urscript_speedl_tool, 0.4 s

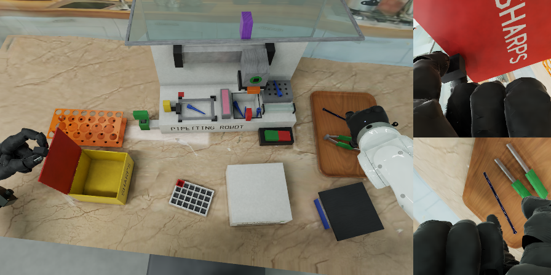R 434 686 327, 28 96 4, -24 10 -97, 41, tips -35 -110 188, -16 -165 204, -24 -119 108, -11 -113 98, 0 -120 88. L -355 558 219, 96 -25 -10, 15 19 97, 11, tips -31 141 198, -27 153 190, -32 128 106, -16 126 95, -5 130 83. Camera 777, 1 91 41, 100 -1 0

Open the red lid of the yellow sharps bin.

speedl(in_tool([0.000, 0.000, 0.000, 0.00, 0.00, 0.00]), a=5) # right
rq_move(137) # right
set_thumb([0.000, 0.000, 0.000]) # right
set_index([0.000, 0.000, 0.000]) # right
set_middle([0.000, 0.000, 0.000]) # right
set_ring([0.000, 0.000, 0.000]) # right
set_little([0.000, 0.000, 0.000]) # right
speedl(in_tool([-0.002, 0.000, -0.030, 0.03, -0.10, 0.00]), a=5) # left
rq_move(255) # left
set_thumb([0.000, 0.000, 0.000]) # left
set_index([0.000, 0.000, 0.000]) # left
set_middle([0.000, 0.000, 0.000]) # left
set_ring([0.000, 0.000, 0.000]) # left
set_little([0.000, 0.000, 0.000]) # left
